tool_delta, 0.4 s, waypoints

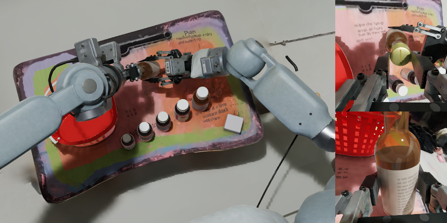R -68 1103 423, -90 44 7, -13 -41 90, 48. L -84 1001 379, 25 87 43, 92 -35 15, 29. Camera 1204, 0 96 27, 100 0 0

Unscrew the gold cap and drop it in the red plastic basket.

R468506453504509510456 L490453480504495504471
